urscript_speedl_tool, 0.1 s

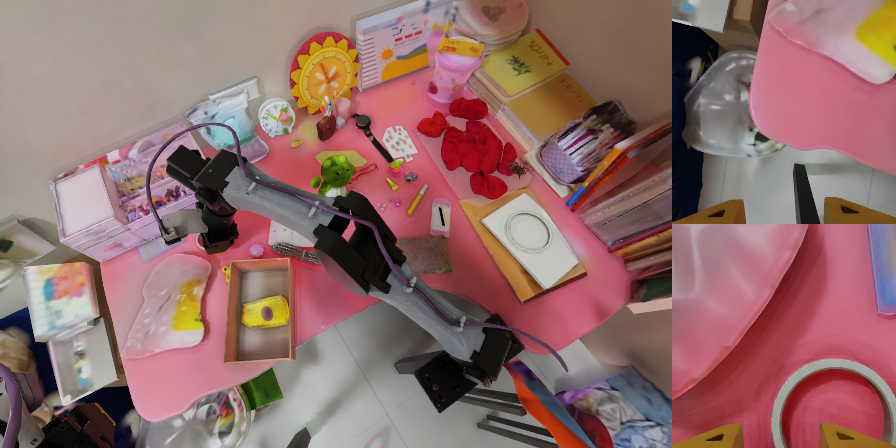R -267 672 254, -43 87 -22, -44 1 90, 22. L -302 463 -64, -28 91 30, 75 1 66, 24. Camera 702, 0 92 40, 100 0 0

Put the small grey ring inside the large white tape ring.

speedl(in_tool([-0.003, 0.003, 0.021, 0.00, 0.04, -0.01]), a=5) # right
rq_move(196) # right
speedl(in_tool([0.000, 0.000, 0.000, 0.00, 0.00, 0.00]), a=5) # left
rq_move(191) # left
